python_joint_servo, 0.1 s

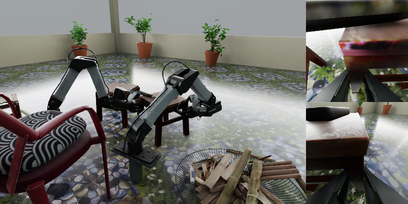R joints -23 143 101 -45 -70 -86, 483 -326 173, 39 86 -34, 91 -42 -2, 31. L joints -48 126 50 53 -22 -8, 383 -48 174, 85 -40 -35, -43 -90 -1, 30. Camera -529 -705 661, 79 49 -37, 52 -85 0
right.servo_j([-0.409, 2.499, 1.754, -0.778, -1.217, -1.502])
right.gripper.move(0.031)
left.servo_j([-0.842, 2.194, 0.879, 0.927, -0.376, -0.141])
left.gripper.move(0.030)

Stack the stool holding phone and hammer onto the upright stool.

right.servo_j([-0.410, 2.507, 1.763, -0.785, -1.211, -1.502])
right.gripper.move(0.000)
left.gripper.move(0.000)
